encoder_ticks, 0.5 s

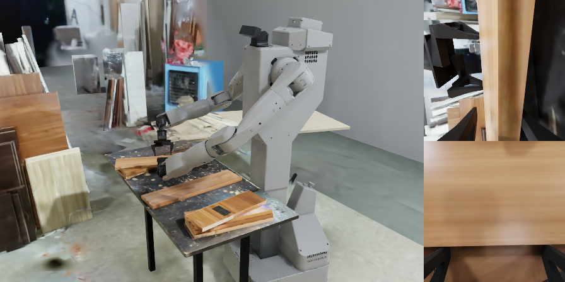R joints -8 -50 19 82 5 -8 71, 521 -384 48, 10 51 -85, 98 -20 -1, 89. L joints 51 3 -93 -39 -63 -43 -38, 549 -265 50, -17 -96 -20, 5 19 -98, 36. Camera 965 1701 912, -32 -88 -34, -94 34 0
1960,1478,2264,2976,2100,1961,2853,89,2625,2081,991,1602,1332,1553,1621,36

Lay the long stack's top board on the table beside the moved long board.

1971,1460,2247,2975,2078,1978,2864,89,2629,2103,999,1555,1354,1559,1654,6
